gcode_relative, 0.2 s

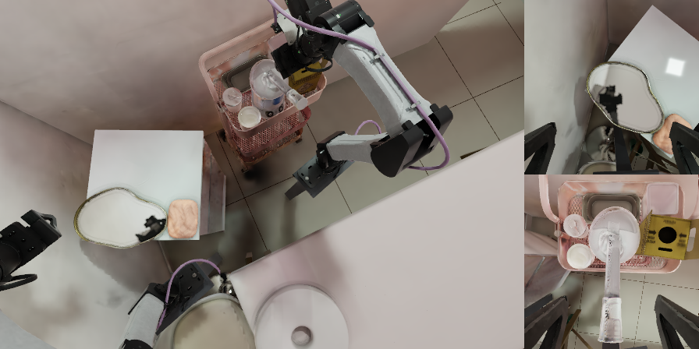R 261 -347 351, 39 -7 -92, -14 -99 1, 69. L 272 348 422, 45 -3 -89, -3 -100 1, 89. Camera 2 -3 969, 12 -14 -98, -65 -76 3

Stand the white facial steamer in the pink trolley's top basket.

T1 G91 G1 X-0.2 Y0.3 Z-0.4 A0.0 B0.0 C0.0 S70.0
T2 G91 G1 X0.0 Y0.0 Z0.0 A0.0 B0.0 C0.0 S89.6
